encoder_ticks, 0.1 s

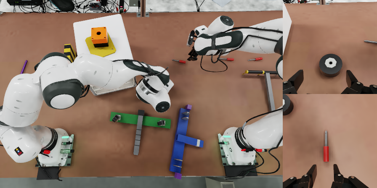R joints 12 17 10 -131 19 155 -69, 525 -298 87, 9 24 -97, 96 -28 2, 37. L joints -51 44 -23 -100 87 120 -130, 392 -61 63, 78 3 -63, 3 -100 -2, 85. Camera -98 20 1039, 36 0 -93, -1 -100 -1
2180,2239,2162,561,2264,3814,1263,37,1469,2549,1789,906,3037,3409,573,85

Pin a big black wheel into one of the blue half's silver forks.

2177,2252,2164,570,2267,3818,1264,38,1455,2574,1786,931,3055,3397,555,85
